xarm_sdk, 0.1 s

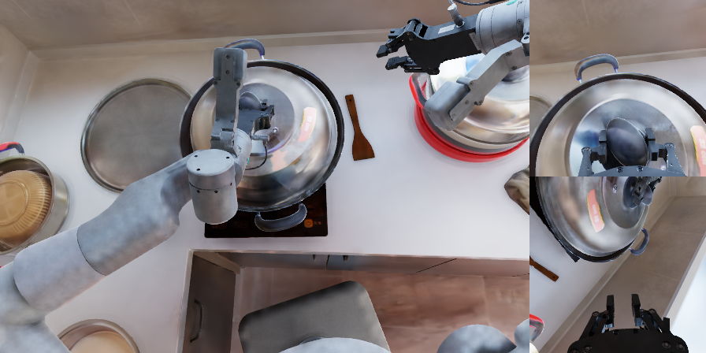R 452 -294 381, 51 55 -66, 47 47 75, 21. L 513 -65 285, 75 -33 -58, -41 -91 -1, 45. Camera 146 -56 874, 36 1 -93, -31 -94 -13
right.set_servo_cartesian([452.3, -294.2, 381.2, 131.5, -1.0, 136.0])
right.set_gripper_position(255)
left.set_servo_cartesian([512.7, -65.0, 284.7, -178.9, -54.7, -24.9])
left.set_gripper_position(540)

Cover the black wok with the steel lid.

right.set_servo_cartesian([452.4, -294.2, 381.2, 131.5, -1.0, 136.0])
right.set_gripper_position(257)
left.set_servo_cartesian([512.2, -65.7, 281.7, -178.9, -54.7, -24.9])
left.set_gripper_position(0)
